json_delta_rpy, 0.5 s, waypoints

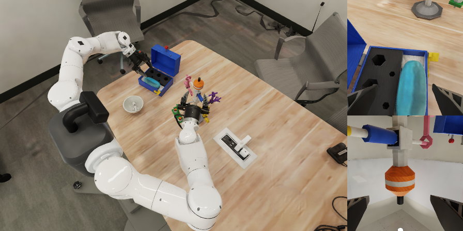R 500 -32 335, 76 65 0, -65 76 0, 76. L 479 392 134, 28 -64 -72, -91 -41 1, 66. Camera 44 -447 1146, 31 41 -86, 79 -61 0

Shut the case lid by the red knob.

{"right": {"position": {"x": -0.1, "y": 0.0, "z": -0.2}, "grip": 0.93}, "left": {"position": {"x": 53.0, "y": 7.3, "z": 59.4}, "rotation": {"roll": 2.4, "pitch": 3.2, "yaw": 33.9}, "grip": 0.54}}
